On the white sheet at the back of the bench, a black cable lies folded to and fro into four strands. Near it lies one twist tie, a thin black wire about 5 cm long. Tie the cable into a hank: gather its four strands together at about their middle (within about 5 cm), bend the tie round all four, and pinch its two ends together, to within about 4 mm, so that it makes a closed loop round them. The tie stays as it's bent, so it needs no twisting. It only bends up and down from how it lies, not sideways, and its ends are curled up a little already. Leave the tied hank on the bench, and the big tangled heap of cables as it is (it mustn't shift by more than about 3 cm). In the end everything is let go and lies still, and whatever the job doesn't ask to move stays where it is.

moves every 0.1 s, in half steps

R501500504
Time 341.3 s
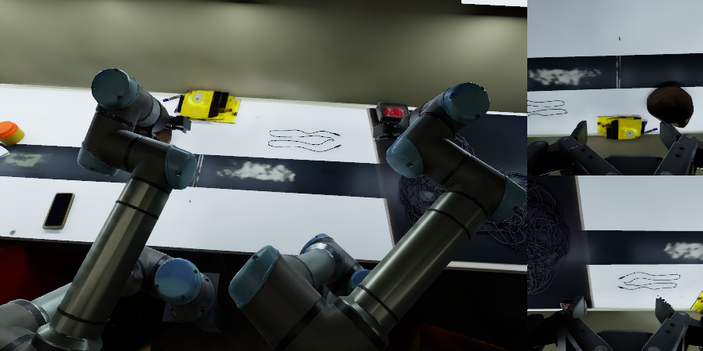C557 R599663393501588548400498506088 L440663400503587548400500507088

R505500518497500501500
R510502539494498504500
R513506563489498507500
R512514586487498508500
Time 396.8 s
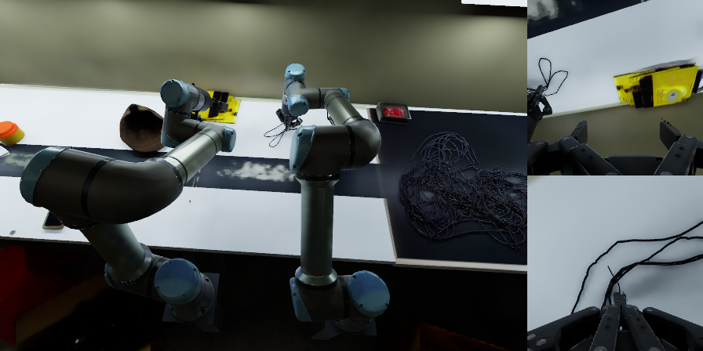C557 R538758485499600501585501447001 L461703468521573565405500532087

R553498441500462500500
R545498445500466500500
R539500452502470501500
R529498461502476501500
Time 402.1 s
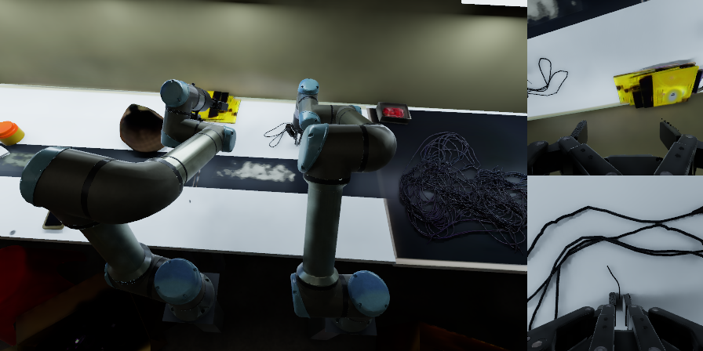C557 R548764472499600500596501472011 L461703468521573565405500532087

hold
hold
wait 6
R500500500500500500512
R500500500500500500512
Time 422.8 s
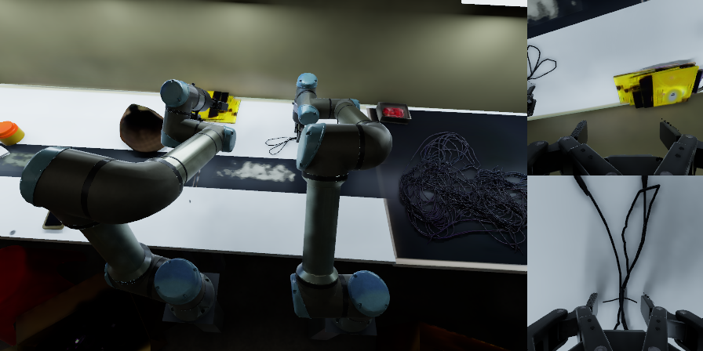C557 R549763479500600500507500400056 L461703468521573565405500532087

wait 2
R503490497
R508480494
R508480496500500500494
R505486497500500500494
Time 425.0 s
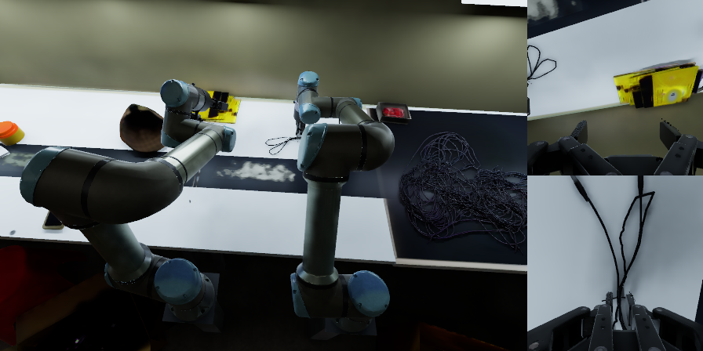C557 R549760478500600500507500400018 L461703468521573565405500532087

hold
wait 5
R500502500500500500483
R500502500500500500483
R500504500500500500483
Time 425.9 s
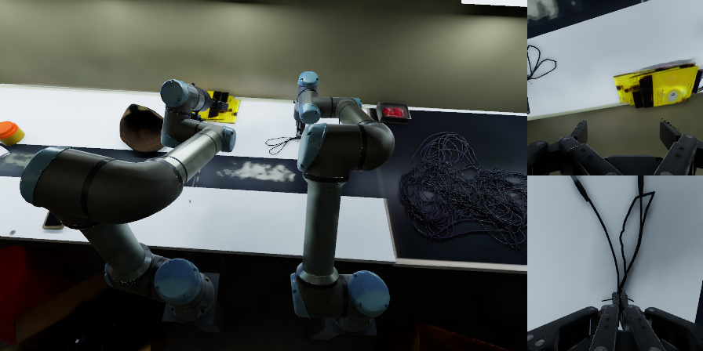C557 R549760478500600500507500400003 L461703468521573565405500532087

R500506500
R500508500
R500510500
R499512497
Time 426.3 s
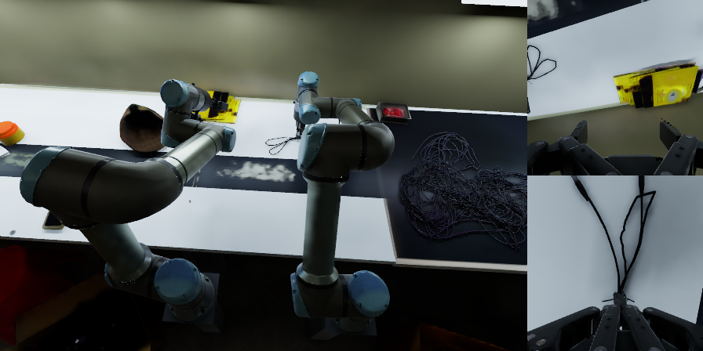C557 R549761478500600501507501400001 L461703468521573565405500532087

R501512498
R501510498
R500510500
R498510499
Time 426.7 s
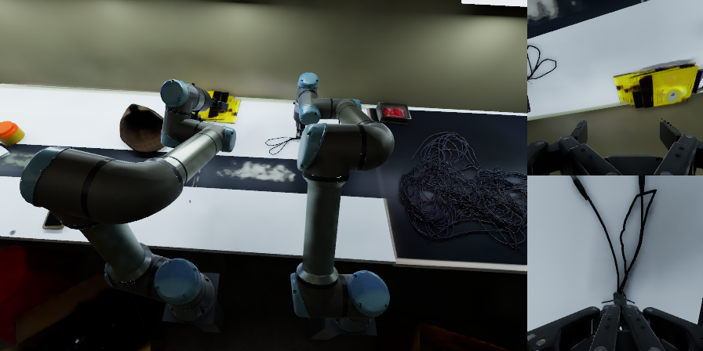C557 R549762478500600501507501400001 L461703468521573565405500532087

R498512499
R499510497
R499508497
R499506497
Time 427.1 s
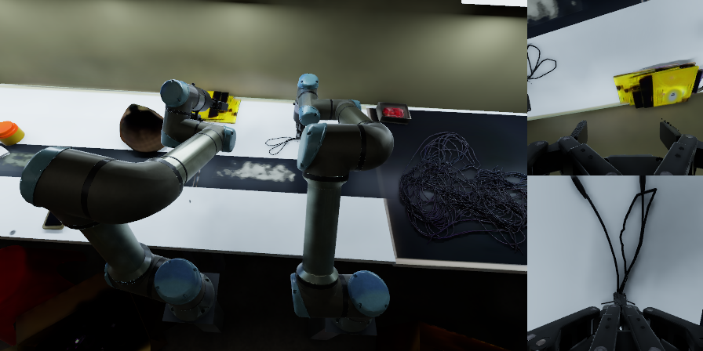C557 R549763478500600500507500400001 L461703468521573565405500532087

R500504500
R500504500
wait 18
R500496500
R500492500
R500490500
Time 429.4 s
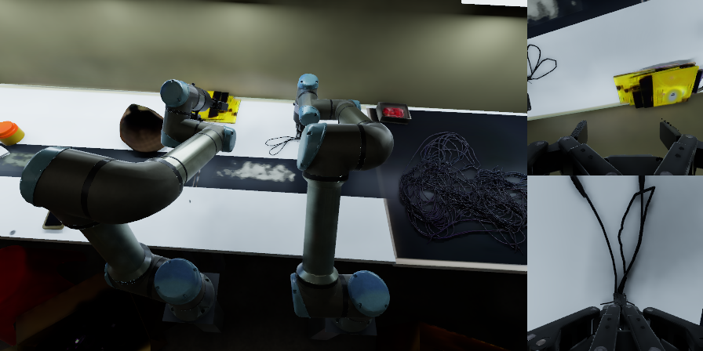C557 R549763478500600500507500400001 L461703468521573565405500532087

R499490502
R499490502500500500517
R499492502500500500517
R499492502500500500517
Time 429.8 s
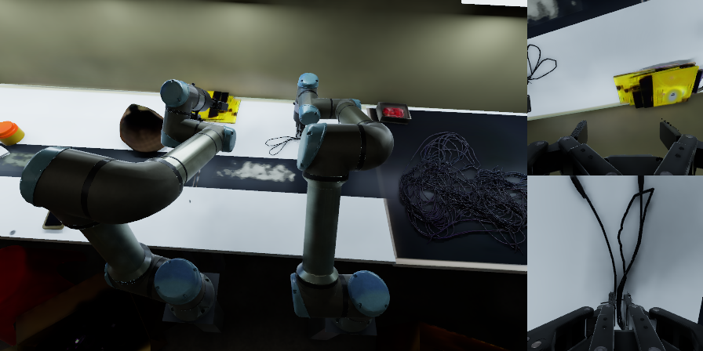C557 R549762478500600499507499400015 L461703468521573565405500532087

R499496502502500501506
R499496502
hold
hold
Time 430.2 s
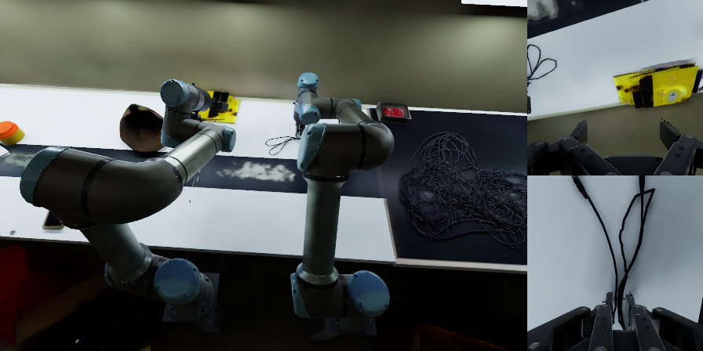C557 R549762478500600500507500400018 L461703468521573565405500532087

hold
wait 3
R497500501500500500518
R495500503500500500518
R492500504500500500517
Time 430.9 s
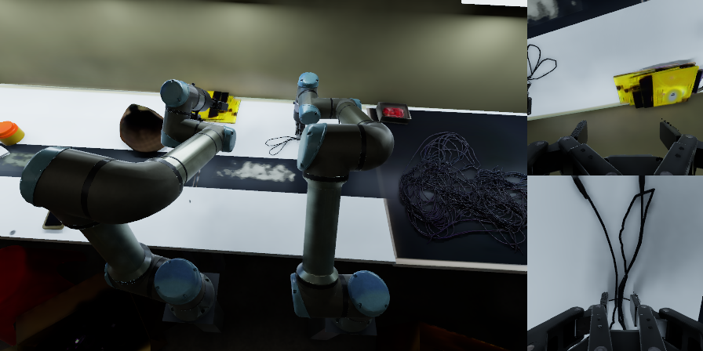C557 R549761478500600500507500400033 L461703468521573565405500532087

R493506502500500500525
R496510501500500500519
R498510499500500500519
R499512497498500499511
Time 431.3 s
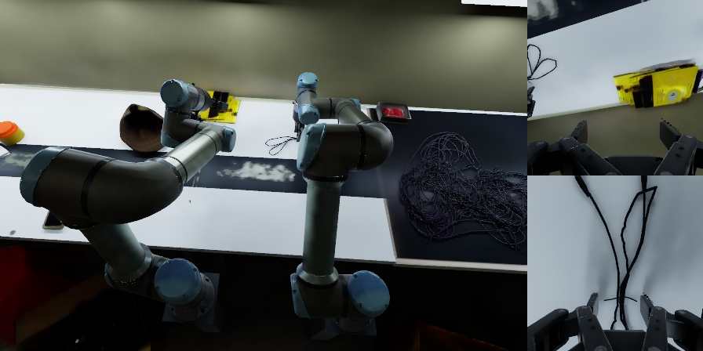C557 R549762479500600500507500400055 L461703468521573565405500532087

R499512497
R499512497
R498508499
R497508501
R498510499
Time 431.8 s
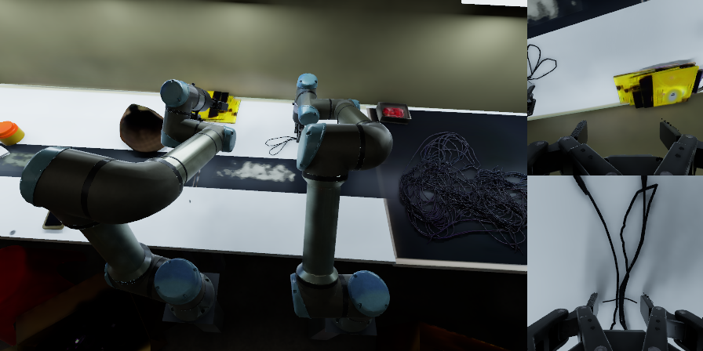C557 R549763478500600500507500400055 L461703468521573565405500532087

R498510499
R500510500
R498512499
R499512497
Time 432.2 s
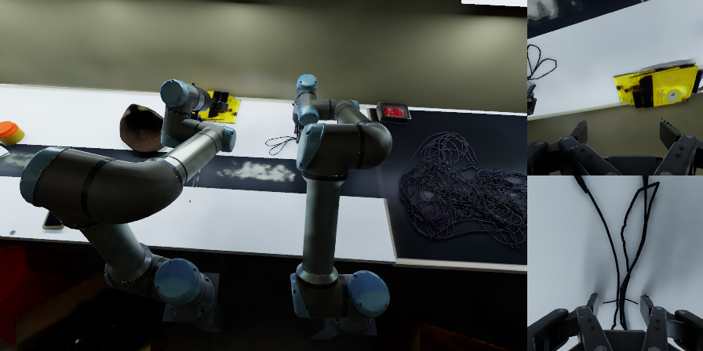C557 R548764478500600500507500400055 L461703468521573565405500532087

R499510497
R498508499
R498508499
R498506499
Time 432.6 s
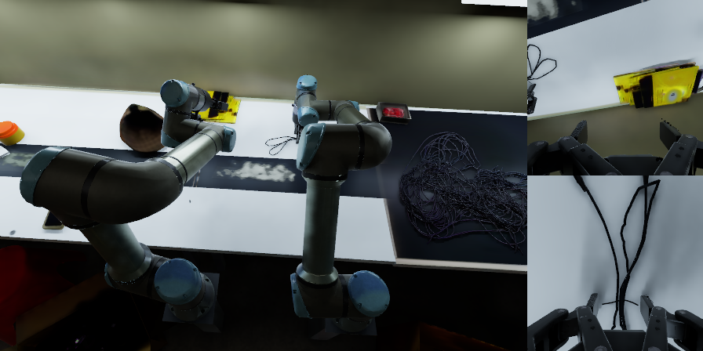C557 R548765478500600500507500400055 L461703468521573565405500532087

R500504500
R498504499
R498504499
hold
hold
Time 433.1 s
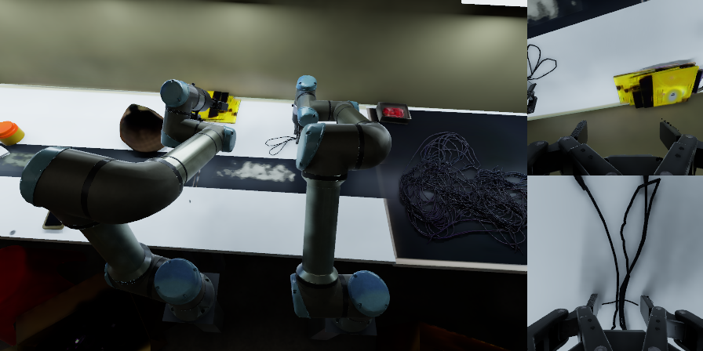C557 R548766478500600500507500400055 L461703468521573565405500532087

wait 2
R500498500
hold
R501498498
hold
R501498498500500500495
R500498500500500500495
R500498500500500500488
R500498500500500500493
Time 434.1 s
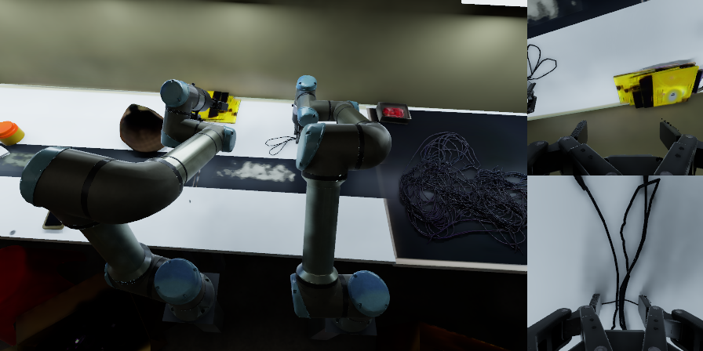C557 R548765478500600500507500400048 L461703468521573565405500532087

R500498500500500500493
R501500498
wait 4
R500498500
R500494500
R500488500
R501484503
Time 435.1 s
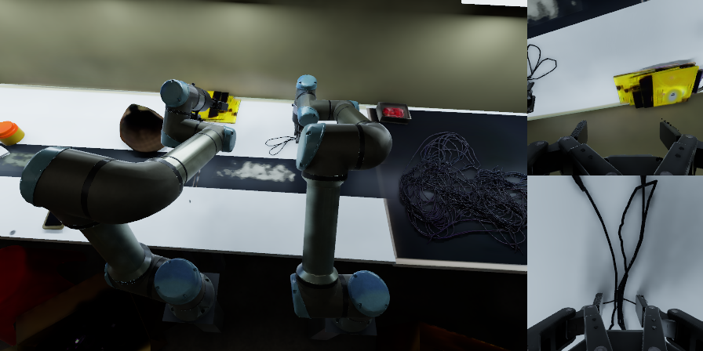C557 R548764478500600499507499400044 L461703468521573565405500532087

R501488503
R501492504
R501496503
R501496503
R501496503
R501496503
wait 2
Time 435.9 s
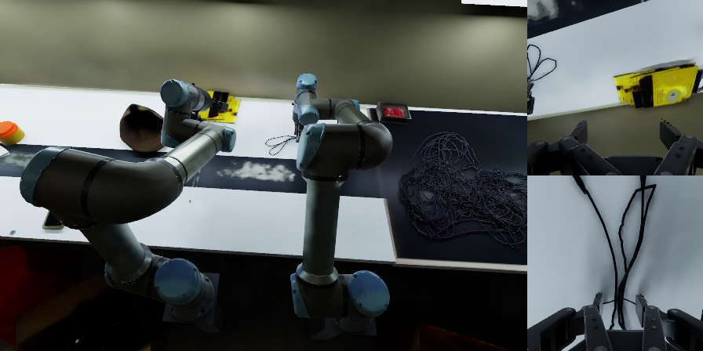C557 R548763478500600499507499400044 L461703468521573565405500532087

hold
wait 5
R500496500
R500492500
R500490500500500500494
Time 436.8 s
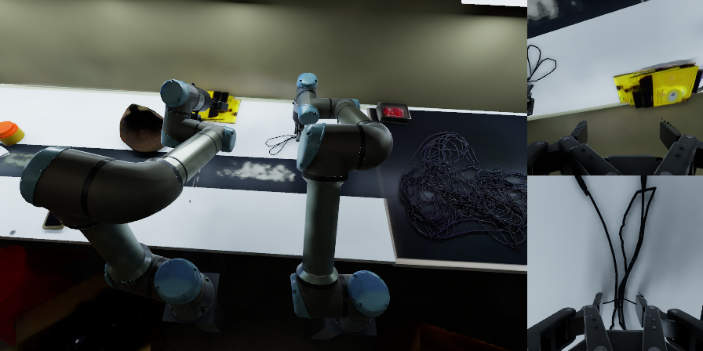C557 R548762478500600500507500400044 L461703468521573565405500532087

R498494499500500500494
R498496499500500500490
R499498497500500500495
R499498497500500500491
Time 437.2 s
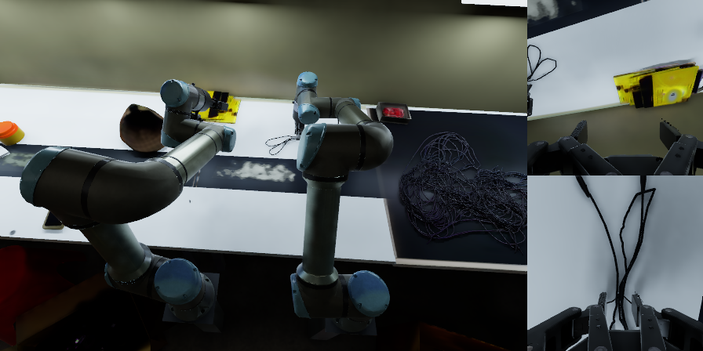C557 R548761478500600500507500400034 L461703468521573565405500532087

R499500497500500500494
R499502497498500499489
R499502497498500499493
R498502499500500500494
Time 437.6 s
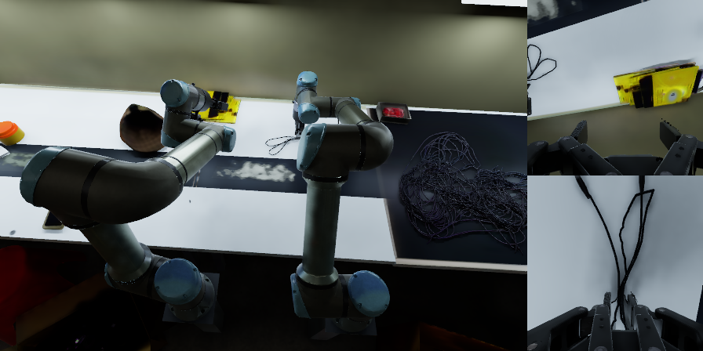C557 R548761478500600500507500400022 L461703468521573565405500532087

R498504499
hold
hold
hold
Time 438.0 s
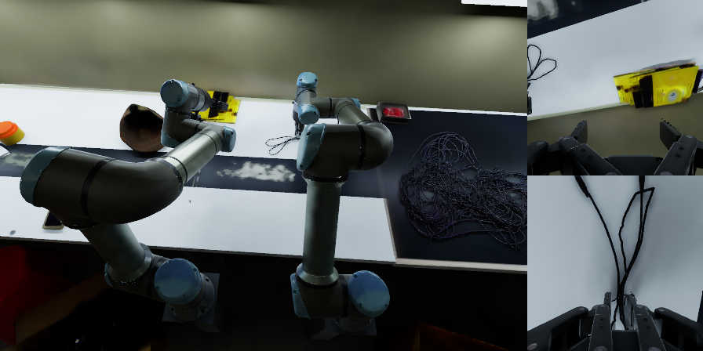C557 R548761478500600500507500400022 L461703468521573565405500532087

hold
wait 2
R499498502500500500493
R499498502500500500493
R500500500500500500493
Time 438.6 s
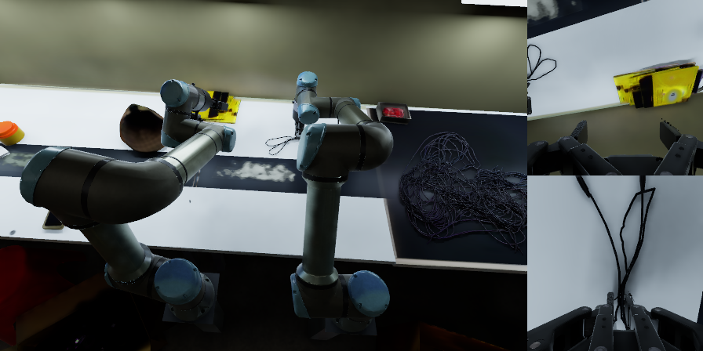C557 R548761478500600500507500400015 L461703468521573565405500532087

hold
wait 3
R502500501500500500493
R502500501500500500493
R500500500500500500493
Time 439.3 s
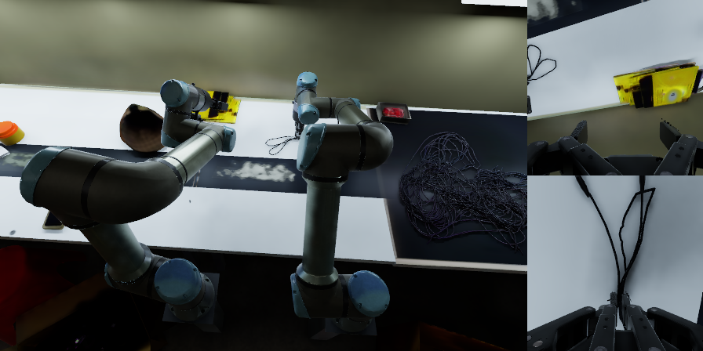C557 R548761478500600500507500400009 L461703468521573565405500532087

hold
hold
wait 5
R500500500500500500492
R500500500500500500492
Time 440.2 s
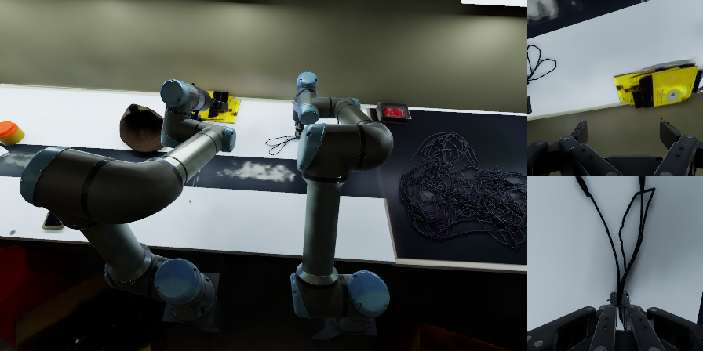C557 R548761478500600500507500400005 L461703468521573565405500532087

R500500500500500500492
hold
hold
hold
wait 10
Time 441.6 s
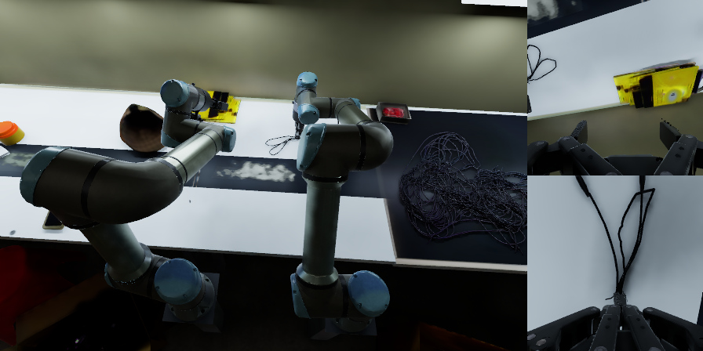C557 R548761478500600500507500400001 L461703468521573565405500532087

R500500500500500500514
R502500501500500500507
R502500501500500500506
hold
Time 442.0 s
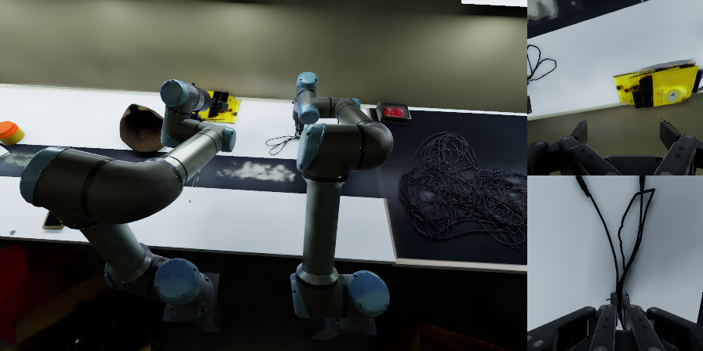C557 R548761478500600500507500400008 L461703468521573565405500532087

hold
hold
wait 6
R500500500500500500513
R498500499500500500513
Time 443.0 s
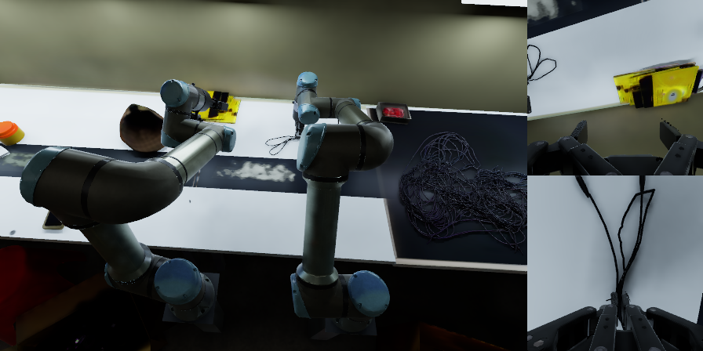C557 R548761478500600500507500400013 L461703468521573565405500532087

R498500499500500500513
hold
hold
hold
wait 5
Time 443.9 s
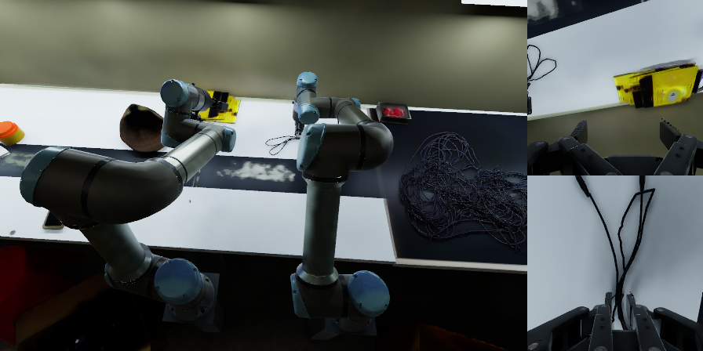C557 R548761478500600500507500400020 L461703468521573565405500532087

R500500500500500500512
R502500501500500500512
R502500501500500500512
hold
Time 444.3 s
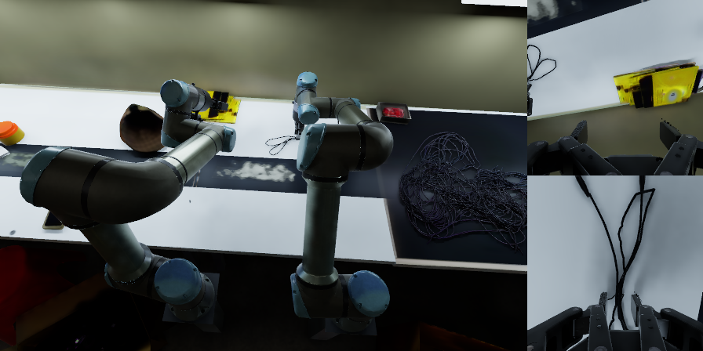C557 R548761478500600500507500400032 L461703468521573565405500532087

hold
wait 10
R499500502490500499500
R499500504482500498500
R498500506478500497500
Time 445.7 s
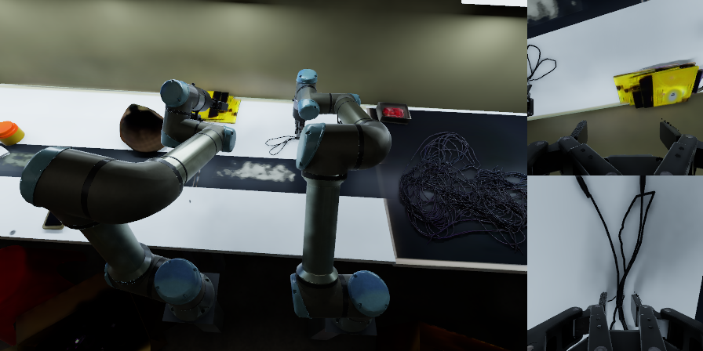C557 R549761479501600493507493400032 L461703468521573565405500532087

R497502503482500498500
R499502504484500499500
R499502504484500499500
R499500504482500498500
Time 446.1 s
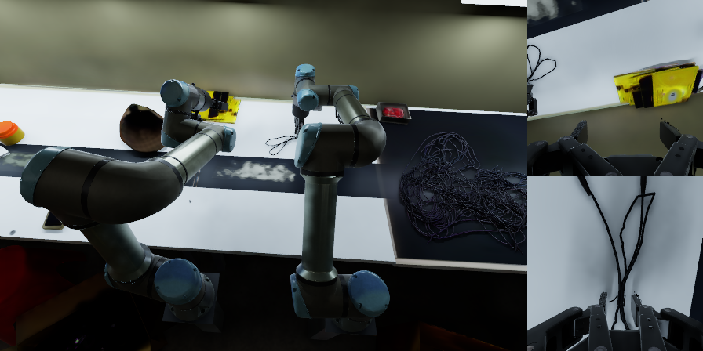C557 R549761479501598482507482402032 L461703468521573565405500532087

R499500502482500498500
R497500501485500500500
R497502501485500500500
R497502503485500500500
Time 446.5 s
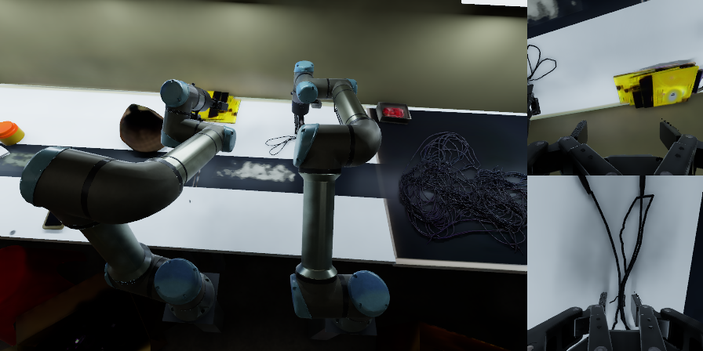C557 R549761480502596472507472404032 L461703468521573565405500532087

R498502506482500498500
R499500504482500498500
R499500504486500498500
R497500501494500498500
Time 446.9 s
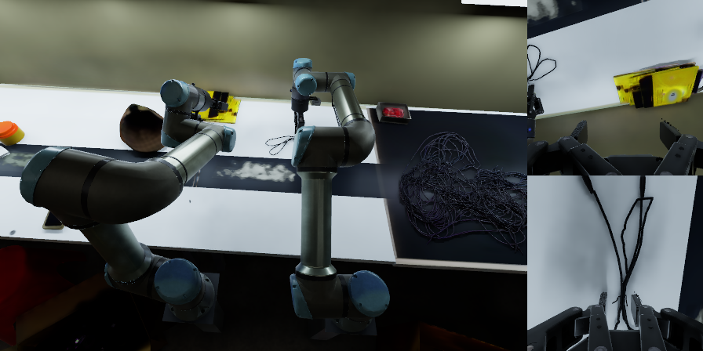C557 R549761481502593463506463407032 L461703468521573565405500532087

hold
hold
hold
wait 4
R499500497502506501494
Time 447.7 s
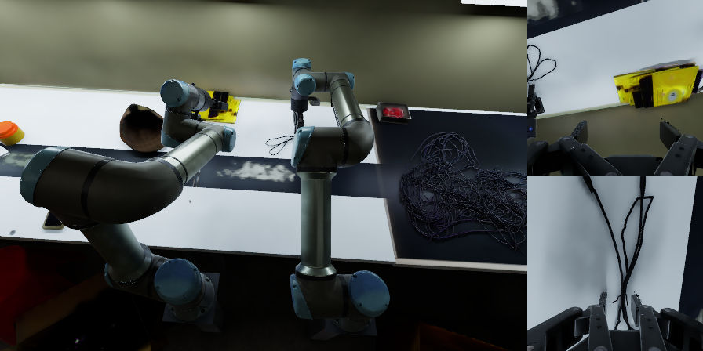C557 R548761481503593463506463407032 L461703468521573565405500532087

R499502497502512501495
R499504497504518501495
R502504501504514501500
R501504498504514499500
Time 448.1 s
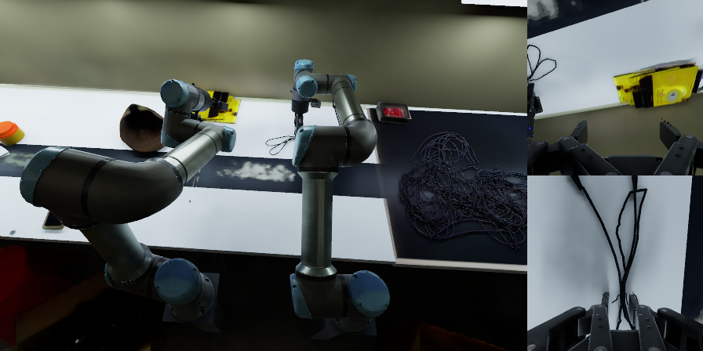C557 R548762480499594465498465406027 L461703468521573565405500532087

R501504498504514499500
R501504496504518499500
R501504498504516501500
R502502501502510501500
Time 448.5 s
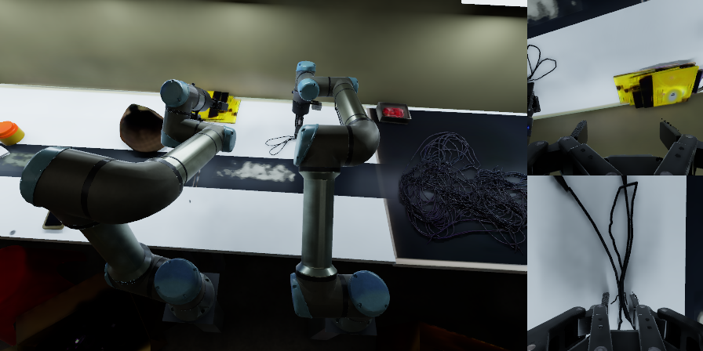C557 R548763480496594467489467406027 L461703468521573565405500532087

R502500501
hold
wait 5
R500500500500500500495
R500498500500500500495
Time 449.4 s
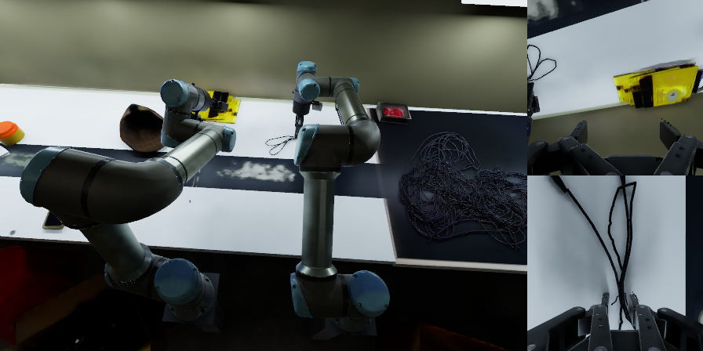C557 R548763480496594468488467406025 L461703468521573565405500532087

R500498500500500500492
R500498500502500501500
hold
hold
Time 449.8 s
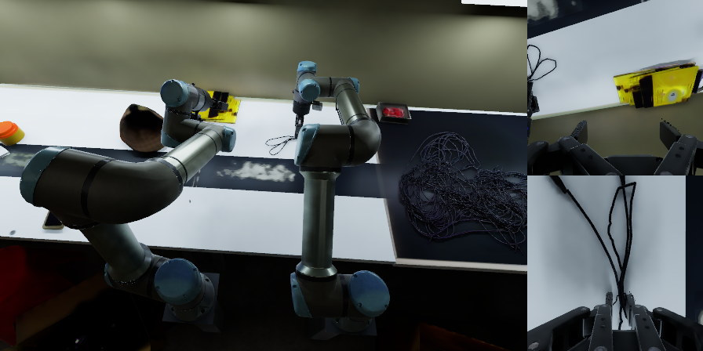C557 R548763480496595468488468406019 L461703468521573565405500532087

hold
hold
R500500500507496498500
R499500497513492498500
R499498496518490497500
